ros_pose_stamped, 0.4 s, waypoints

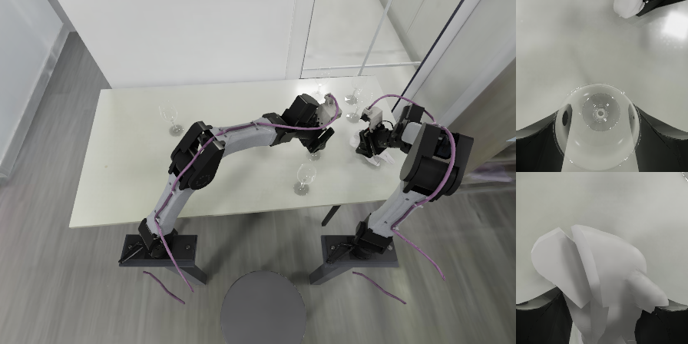R 362 -373 30, 52 46 -72, 65 -76 -1, 44. L 343 -198 99, 32 -76 -57, -91 -41 3, 55. Camera -191 14 863, 47 -1 -88, 0 -100 1
right_pose: {position: {x: 0.3617, y: -0.3726, z: 0.0302}, orientation: {x: -0.871, y: -0.317, z: -0.350, w: 0.134}}
right_gripper: {position: 0.0438}
left_pose: {position: {x: 0.3426, y: -0.1984, z: 0.0995}, orientation: {x: 0.749, y: -0.473, z: 0.382, w: 0.264}}
left_gripper: {position: 0.0551}

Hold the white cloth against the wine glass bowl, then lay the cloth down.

right_pose: {position: {x: 0.3593, y: -0.3724, z: 0.0287}, orientation: {x: -0.872, y: -0.318, z: -0.347, w: 0.137}}
right_gripper: {position: 0.0000}
left_pose: {position: {x: 0.3555, y: -0.1909, z: 0.0881}, orientation: {x: 0.765, y: -0.457, z: 0.388, w: 0.236}}
left_gripper: {position: 0.0416}
